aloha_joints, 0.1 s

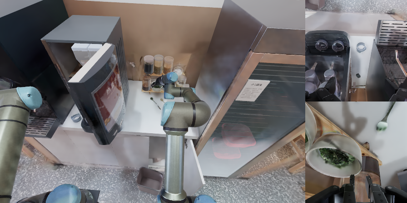R joints 91 -38 65 -156 -64 -35, 904 -29 137, 54 46 -70, -71 70 -8, 22. L joints 110 -115 106 -111 -100 17, 371 529 444, 51 1 -86, -2 100 0, 88. Camera -93 -59 969, 69 2 -73, 6 -100 3
[1.919, -2.004, 1.853, -1.936, -1.749, 0.294, 1.00, 1.596, -0.658, 1.133, -2.724, -1.115, -0.619, 0.25]

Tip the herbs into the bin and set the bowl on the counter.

[1.919, -2.004, 1.853, -1.936, -1.749, 0.294, 1.00, 1.596, -0.657, 1.131, -2.725, -1.116, -0.619, 0.26]
